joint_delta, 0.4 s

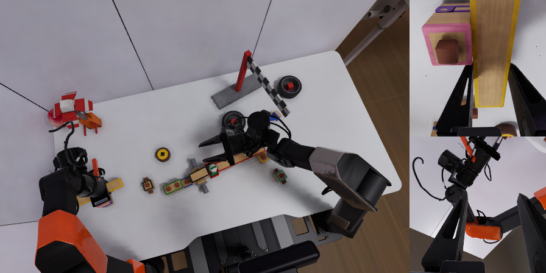R joints 36 114 -63 -34 48 128, 314 54 158, 6 97 -23, -82 -8 -57, 46. L joints 11 109 -81 58 0 -87, 301 391 56, 1 1 -100, 99 16 2, 31. Camera 177 86 823, 27 -7 -96, -26 -97 0

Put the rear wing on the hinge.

R500500500500500500501 L499503513485502499469
